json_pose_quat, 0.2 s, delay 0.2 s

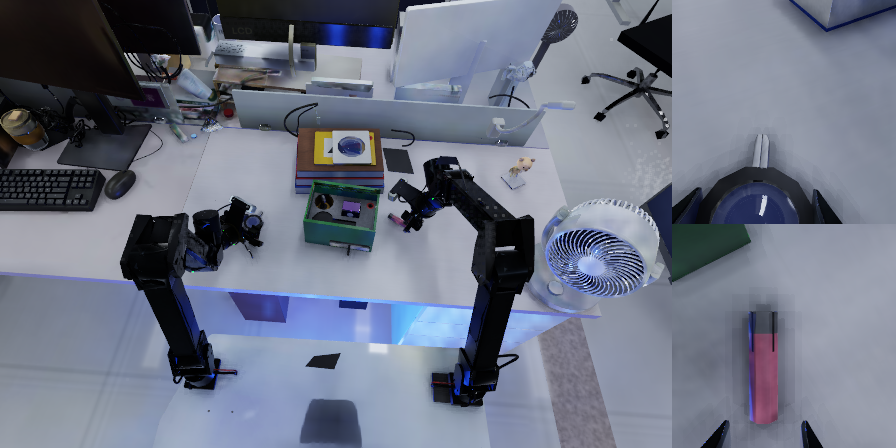R 438 -191 44, 20 27 -94, 83 -56 1, 33. L 419 260 10, 77 -40 -50, -46 -89 -1, 51. Camera -137 9 932, 52 1 -85, 5 -100 2
{"right": {"position": [0.438, -0.191, 0.044], "rotation": [0.074, -0.869, -0.464, -0.152], "gripper": 0.033}, "left": {"position": [0.419, 0.260, 0.010], "rotation": [0.116, 0.842, -0.208, 0.484], "gripper": 0.051}}

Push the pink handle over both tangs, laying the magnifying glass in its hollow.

{"right": {"position": [0.436, -0.188, 0.045], "rotation": [0.083, -0.866, -0.470, -0.149], "gripper": 0.032}, "left": {"gripper": 0.043}}
